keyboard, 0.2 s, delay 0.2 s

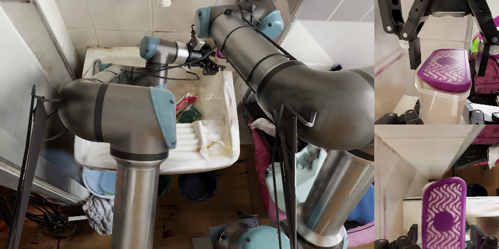R 229 760 631, 0 100 0, 3 0 -100, 77. L 213 818 632, 88 43 20, 22 0 -97, 59. Camera 862, 9 91 40, 99 -10 0

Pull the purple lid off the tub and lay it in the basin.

R> x39 L> x40
